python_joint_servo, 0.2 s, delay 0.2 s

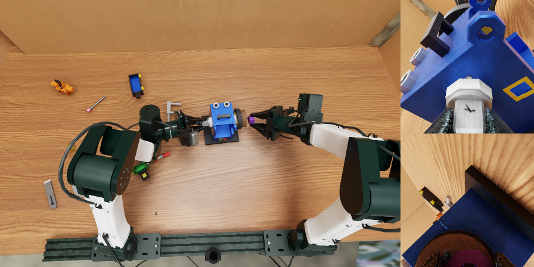R joints -5 107 49 0 -53 77, 385 -157 79, 40 75 -52, -72 -8 -68, 28. L joints -13 122 43 59 60 62, 371 18 89, 26 -95 -16, -71 -7 -70, 18. Camera 62 39 785, 37 -2 -93, -3 -100 1
right.servo_j([-0.088, 1.861, 0.858, 0.008, -0.923, 1.337])
right.gripper.move(0.028)
left.servo_j([-0.234, 2.121, 0.755, 1.030, 1.052, 1.076])
left.gripper.move(0.018)

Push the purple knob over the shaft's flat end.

right.servo_j([-0.076, 1.832, 0.850, 0.037, -0.906, 1.376])
right.gripper.move(0.000)
left.servo_j([-0.234, 2.121, 0.755, 1.030, 1.052, 1.077])
left.gripper.move(0.000)
